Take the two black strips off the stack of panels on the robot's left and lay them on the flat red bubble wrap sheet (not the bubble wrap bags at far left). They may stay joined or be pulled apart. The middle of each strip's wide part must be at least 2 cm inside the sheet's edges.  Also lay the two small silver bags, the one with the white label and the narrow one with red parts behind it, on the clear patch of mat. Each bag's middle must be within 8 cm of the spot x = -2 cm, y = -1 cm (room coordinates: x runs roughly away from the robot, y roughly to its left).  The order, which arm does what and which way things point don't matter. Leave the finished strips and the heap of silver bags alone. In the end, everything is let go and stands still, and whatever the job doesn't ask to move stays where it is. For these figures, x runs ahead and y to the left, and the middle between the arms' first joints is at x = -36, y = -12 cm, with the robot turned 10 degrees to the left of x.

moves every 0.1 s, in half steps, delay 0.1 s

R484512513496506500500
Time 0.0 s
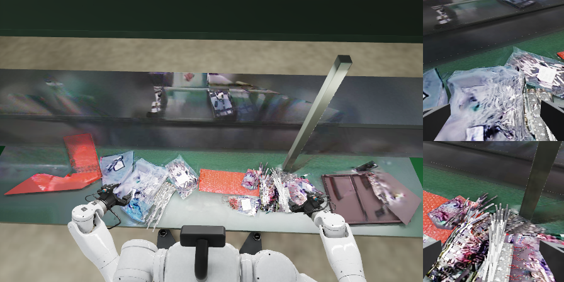C557 R600789363475559577595498532089e605721242 L390785371532558575591502460090e414776264

R470526524489512500500
R451532533486512503500
R447534538484514502500
R446534535485512500500
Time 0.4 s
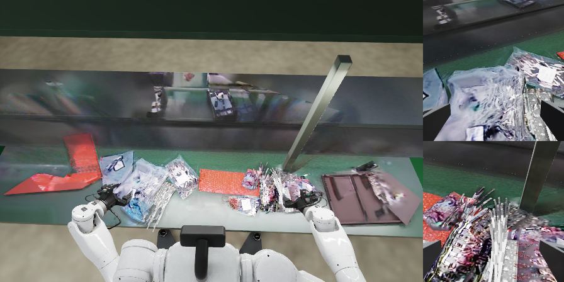C557 R594796369485566573598501520089e608721250 L390785371532558575591502460090e414776264

R444534534484512502500
R446538535484514502500
R445538537485512500500
R464524522489504500500
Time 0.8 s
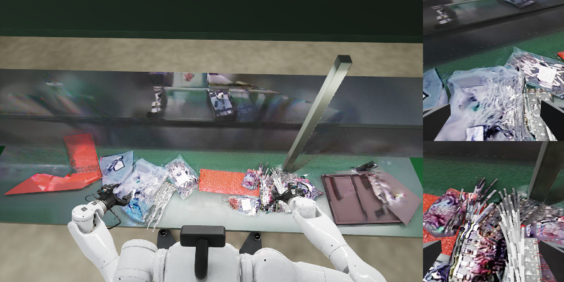C557 R582804377491574566600504509089e612716270 L390785371532558575591502460090e414776264

R469524521490506498500
R462534532485516500500
R447540536481512498500
R471524522490504498500
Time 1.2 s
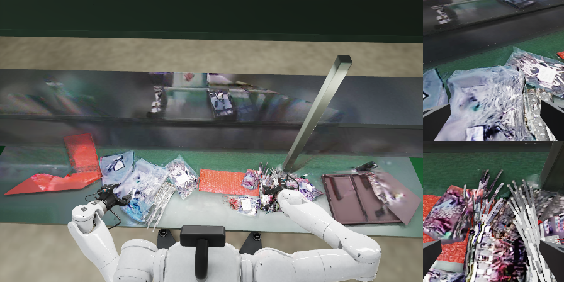C557 R574809382497580559600505499089e611710291 L390785371532558575591502460090e414776264

R470522524492506499500
R463534530485516500500
R448536541483514499500
R468522528492506499500
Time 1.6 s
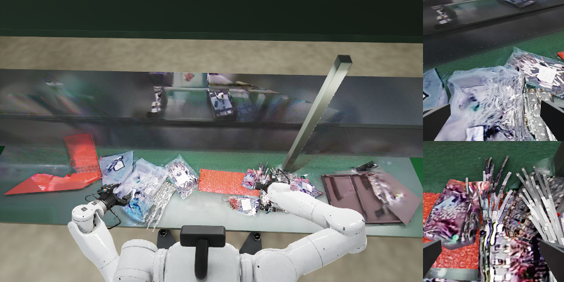C557 R568815387502586551599505489089e605708306 L390785371532558575591502460090e414776264

R469522526492506499500
R462534532487514501500
R447534542487516501500
R469520526492510499500
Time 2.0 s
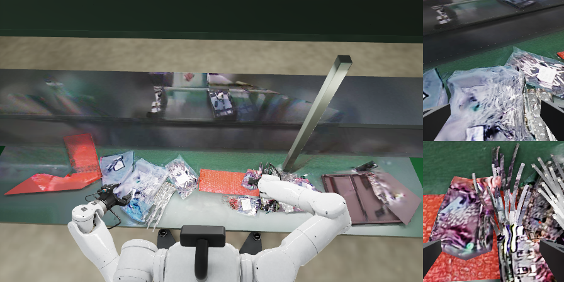C557 R560821393506590543598504479089e596710319 L390785371532558575591502460090e414776264

R472520525492506499500
R471526527489512500500
R463524530491510500500
R471520522491508500500
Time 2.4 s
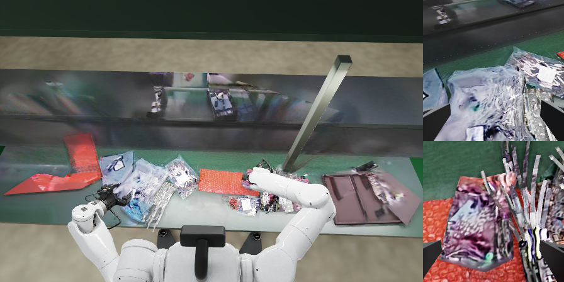C557 R554826399509593536596502472089e587714329 L390785371532558575591502460090e414776264

R482516516494506499500
R485512515496506500500
R487512510496506500500
R487508510
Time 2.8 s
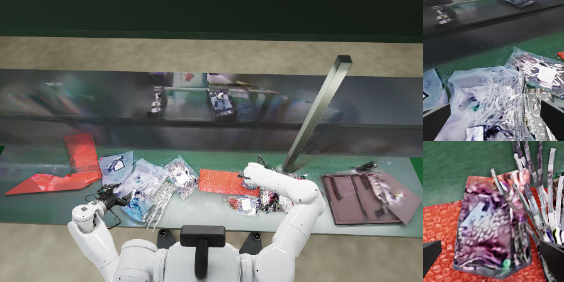C557 R551828401510594533595501468089e582716332 L390785371532558575591502460090e414776264

R491508507496502500500
R491508507
R492506508498504499500
R491508505
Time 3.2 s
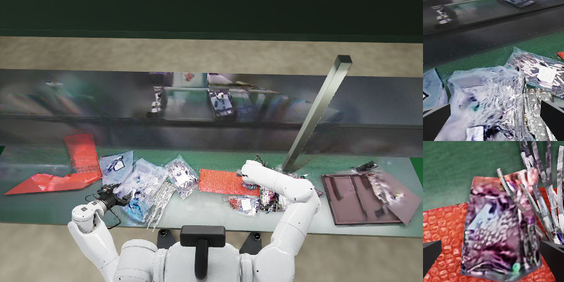C557 R549830403510595530594500467089e579718334 L390785371532558575591502460090e414776264

R491508507497502501500
R495504502
hold
hold
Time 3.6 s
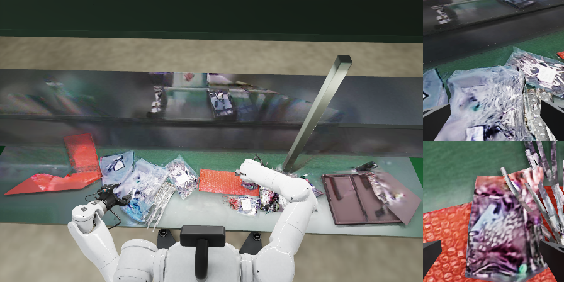C557 R548831403510595529594500466089e577719335 L390785371532558575591502460090e414776264

hold
R500518504500502500470
R499532508500502500470
R499534506498500499483
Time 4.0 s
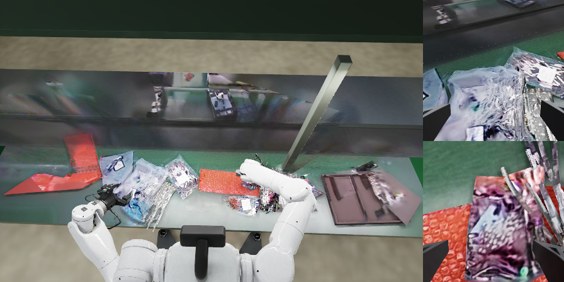C557 R548835404510595529594500465061e576721336 L390785371532558575591502460090e414776264

R500526504
R500520504
R501518503
R501514503
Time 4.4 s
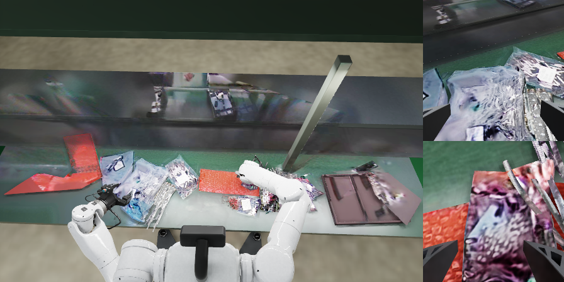C557 R548839405511595529594500465060e573725336 L390785371532558575591502460090e414776264

R501512503
R500512504
R501514503
R501512503
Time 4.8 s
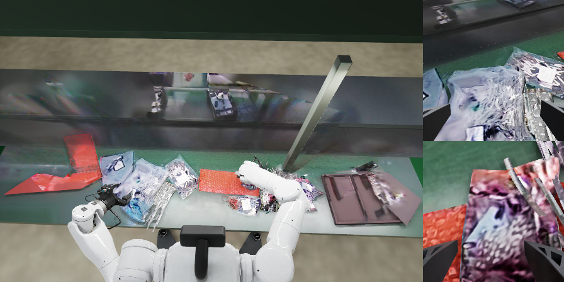C557 R548841405511595529594500465060e572726337 L390785371532558575591502460090e414776264

R500506500
hold
hold
hold
R499500502500500500460
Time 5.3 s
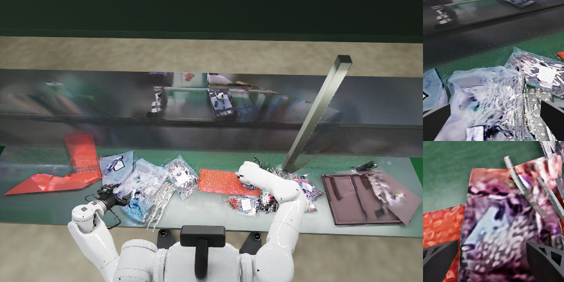C557 R548841405511595529594500465053e572727337 L390785371532558575591502460090e414776264

R499500502500500500460
R500502500500500500460
R501502498500500500464
R501502498500500500464
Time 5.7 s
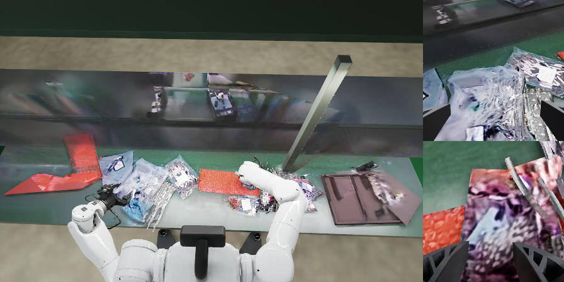C557 R548841406511595529594500465037e571727337 L390785371532558575591502460090e414776264

R501502498500500500464
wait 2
R477498503
R454494506
R430488507
R429484508
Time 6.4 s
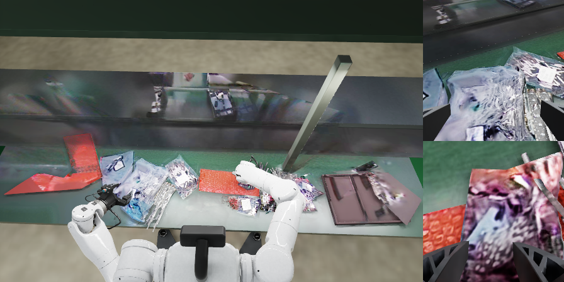C557 R539840406511595528594500465037e568727338 L390785371532558575591502460090e414776264

R447486507
R454464500
R455440494
R454434495
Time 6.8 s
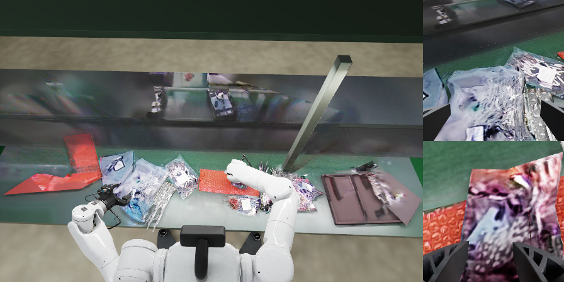C557 R530834405511595528594499465037e565725340 L390785371532558575591502460090e414776264

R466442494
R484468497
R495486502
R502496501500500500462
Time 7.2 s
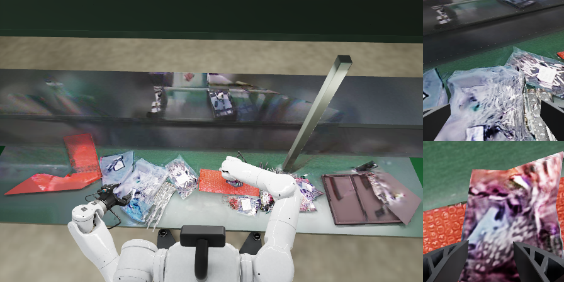C557 R526827404510595529594500466025e566721340 L390785371532558575591502460090e414776264

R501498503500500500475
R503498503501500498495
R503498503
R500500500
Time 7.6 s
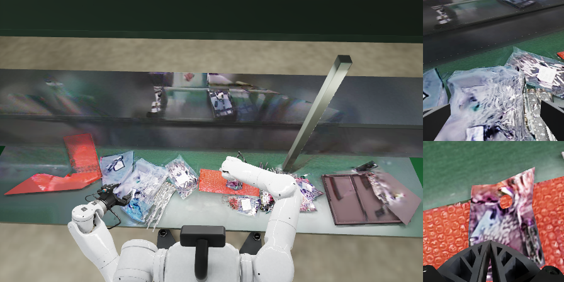C557 R526827404510595529594500466000e566721340 L390785371532558575591502460090e414776264

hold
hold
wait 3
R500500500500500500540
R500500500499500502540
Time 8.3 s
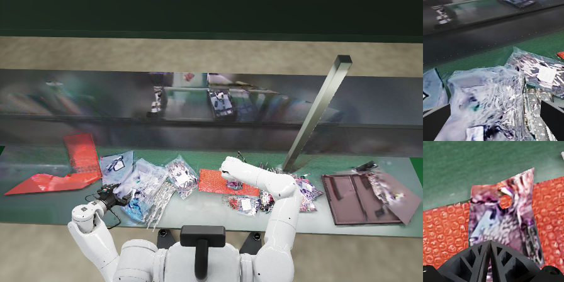C557 R526827404511595529594500466011e566721340 L390785371532558575591502460090e414776264

R500500500500500500540
R502498501500500500528
R502498501500500500515
R500500500500500500505
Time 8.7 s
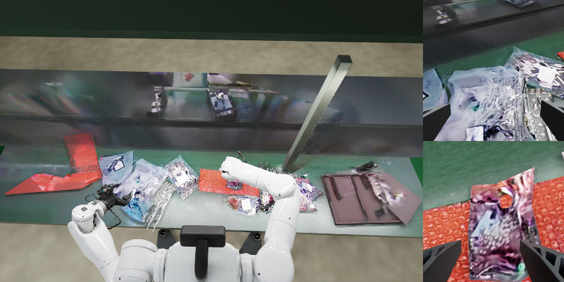C557 R525827404511595529594500466058e566721340 L390785371532558575591502460090e414776264

hold
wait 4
R498510499500496500500
R495522496500490500500
R494530489501488498500
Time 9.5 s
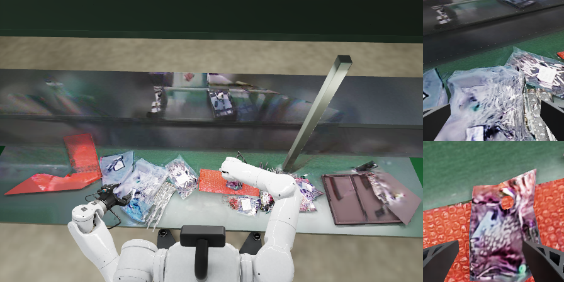C557 R525829404510595530595500469059e565722340 L390785371532558575591502460090e414776264

R494530489501488498500
R495532496498492499500
R500534500
R502530505
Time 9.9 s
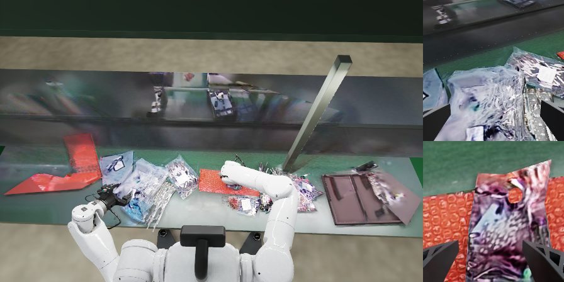C557 R525836403509595530597499474059e563725340 L390785371532558575591502460090e414776264

R501524503
R501520503
R501516503
R500514500
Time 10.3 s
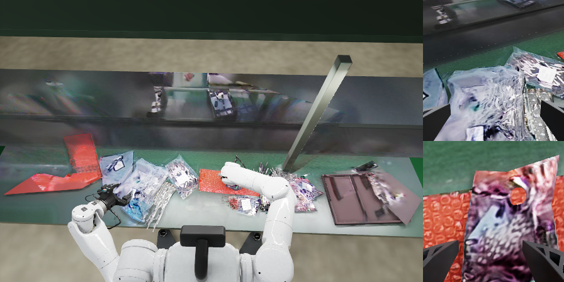C557 R525839404509595530597499474059e562728340 L390785371532558575591502460090e414776264

R500514500
R500514500
R501514503
R499508502
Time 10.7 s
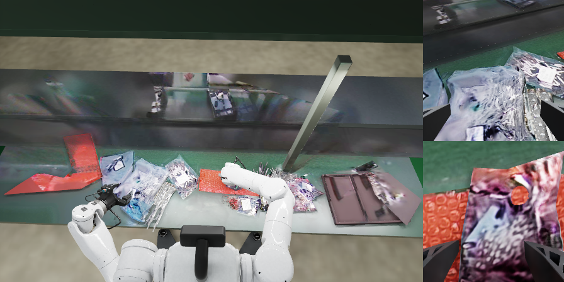C557 R525841405509595530597499474059e560729340 L390785371532558575591502460090e414776264

R500504500
hold
hold
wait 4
R499500497500500500460
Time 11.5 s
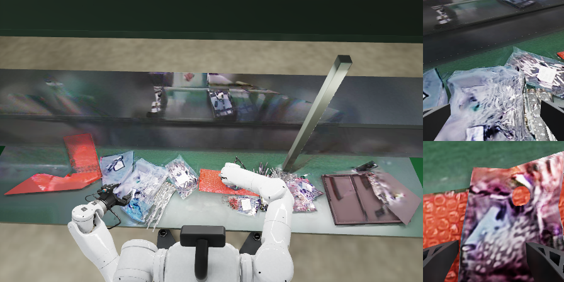C557 R525842405509595530597499474059e560730340 L390785371532558575591502460090e414776264

R499500497500500500460
R500500500500500500460
R500500500500500500460
R500500500500500500460
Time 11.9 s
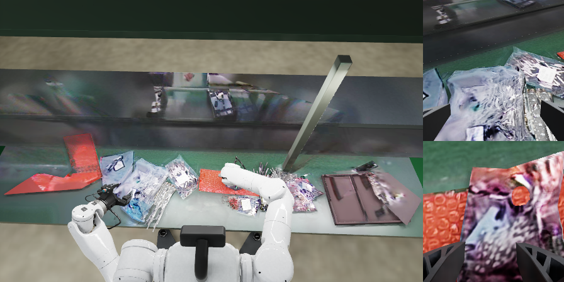C557 R525842405509595530597499474042e560729340 L390785371532558575591502460090e414776264

R500500500500500500460
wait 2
R500484500
R500466500
R497444497
R491432492
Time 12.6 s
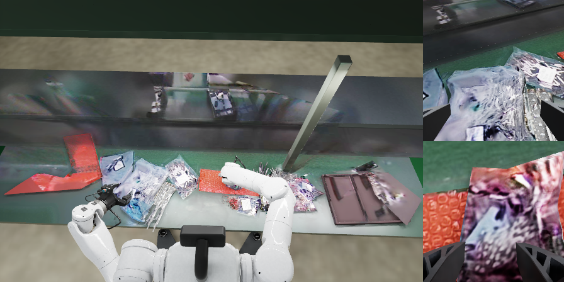C557 R525836403510595529597498475042e562726340 L390785371532558575591502460090e414776264

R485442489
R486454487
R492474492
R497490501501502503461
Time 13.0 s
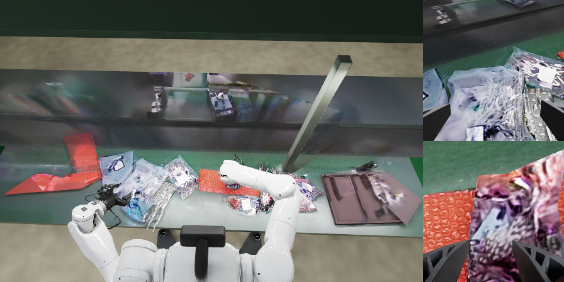C557 R523827401509595530597498475020e566721340 L390785371532558575591502460090e414776264

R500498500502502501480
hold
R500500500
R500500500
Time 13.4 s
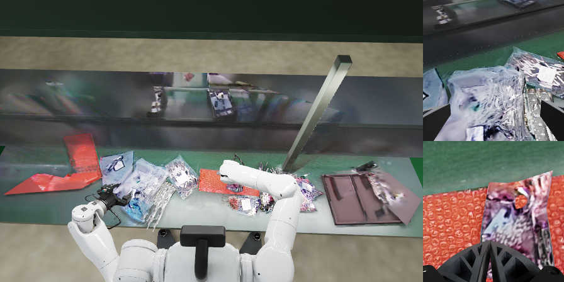C557 R522827401509595530597499474000e566721340 L390785371532558575591502460090e414776264

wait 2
R500500500500500500540
R500500500500500500540
R500500500500500500540
R500498500500500500528
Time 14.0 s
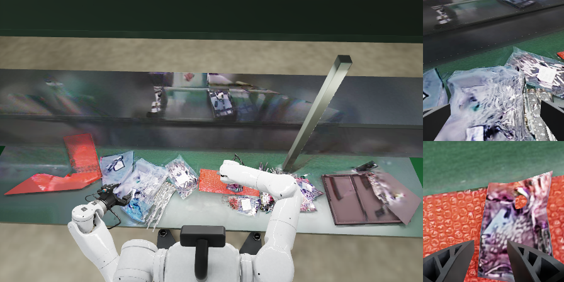C557 R522827401509595530597499474049e566721340 L390785371532558575591502460090e414776264

R500498500500500500515
R500500500500500500505
hold
hold
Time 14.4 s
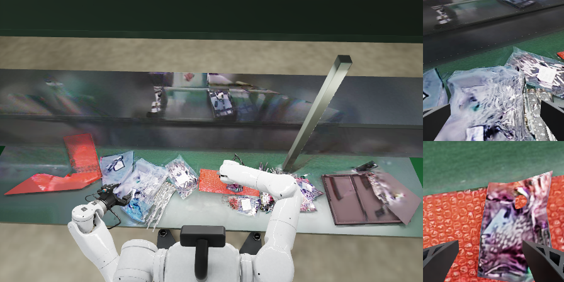C557 R522827401509595530597499474059e566721340 L390785371532558575591502460090e414776264

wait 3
R505510498
R511520494
R515526491500504500500
R517526492
R512530498
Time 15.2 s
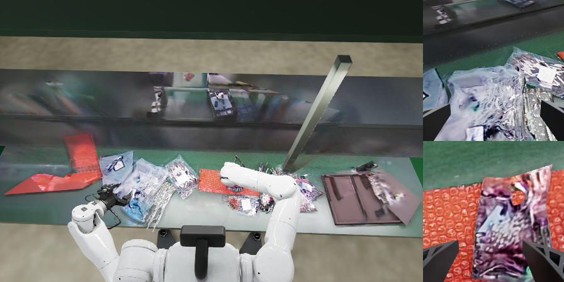C557 R524832400509595530596499473059e566723340 L390785371532558575591502460090e414776264

R509532504
R504530506
R500524504
R501518503
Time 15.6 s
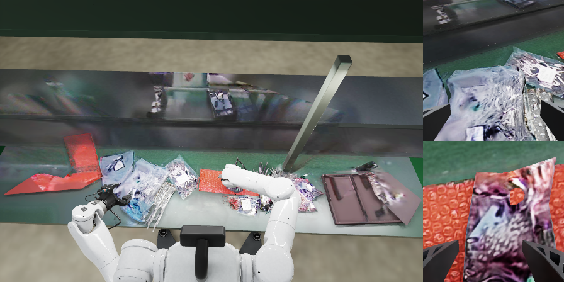C557 R525838401509595530596499473059e565727339 L390785371532558575591502460090e414776264

R501514503
R501514503
R501514503
R502512501
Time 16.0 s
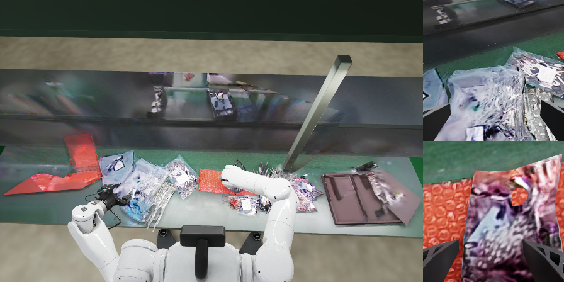C557 R526841401509595530596499473058e564729339 L390785371532558575591502460090e414776264

R502512501
R500508500
hold
hold
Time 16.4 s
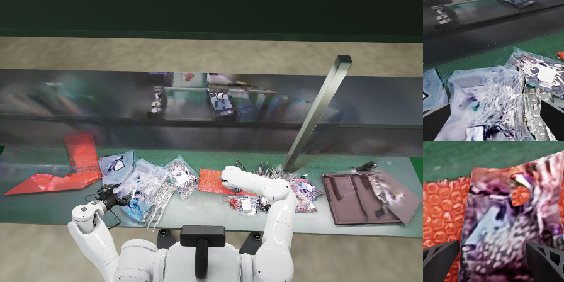C557 R526842401509595530596499473059e563730339 L390785371532558575591502460090e414776264

hold
hold
R500502500
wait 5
R500500500500500500495
R500500500500500500495
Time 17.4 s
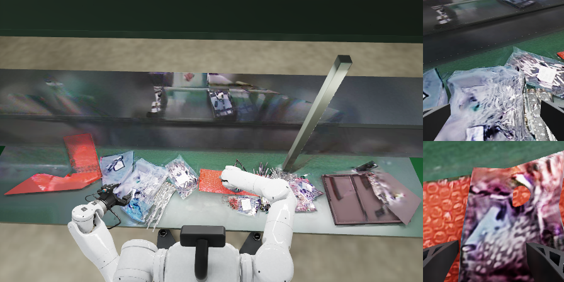C557 R526842401510595530596499473057e563730339 L390785371532558575591502460090e414776264

R500500500500500500494
R498500499500500500494
R498500499500500500494
R498500499499500502494
